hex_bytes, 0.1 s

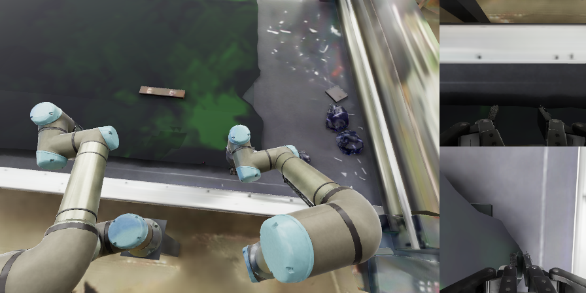R 87 1013 417, 0 100 0, -8 0 -100, 10. L -503 891 435, 2 100 8, -99 1 10, 51. Camera 1070, 2 89 46, 100 -2 0

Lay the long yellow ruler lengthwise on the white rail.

8017ED779800800800FFF8008008008008008006A6
